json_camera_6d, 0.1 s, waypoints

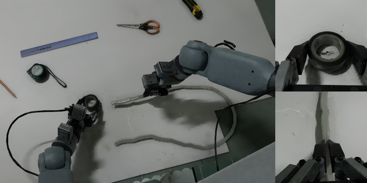R 28 13 1208, -49 39 78, -26 -92 30, 6. L -174 34 1226, 29 -63 72, 94 31 -10, 57. Camera 1194, 0 -30 -95
{"right": {"position": [0.028, 0.013, 1.208], "rotation": [-0.831, 0.061, -0.553, -0.265, -0.918, 0.296], "gripper": 0.006}, "left": {"position": [-0.174, 0.034, 1.226], "rotation": [0.164, -0.707, -0.688, 0.944, 0.315, -0.099], "gripper": 0.057}}

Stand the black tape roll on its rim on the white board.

{"right": {"position": [0.027, 0.013, 1.208], "rotation": [-0.831, 0.061, -0.553, -0.264, -0.918, 0.295], "gripper": 0.000}, "left": {"position": [-0.174, 0.032, 1.217], "rotation": [0.170, -0.707, -0.686, 0.942, 0.321, -0.098], "gripper": 0.046}}
